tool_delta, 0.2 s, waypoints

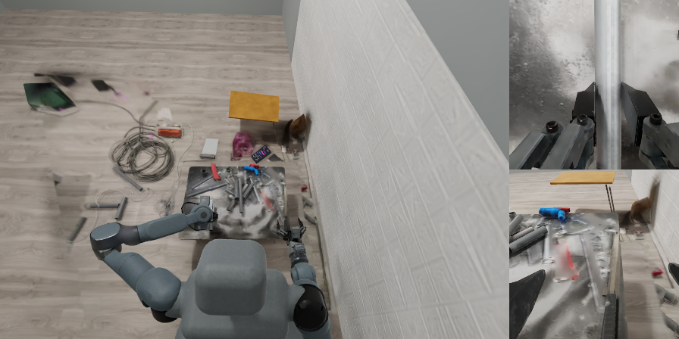R 178 1284 485, -12 32 94, 99 1 12, 101. L -213 1358 522, 0 94 34, 100 0 1, 21. Camera 1403, 1 86 51, 100 -1 0

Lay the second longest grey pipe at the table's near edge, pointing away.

L482494518500499500495
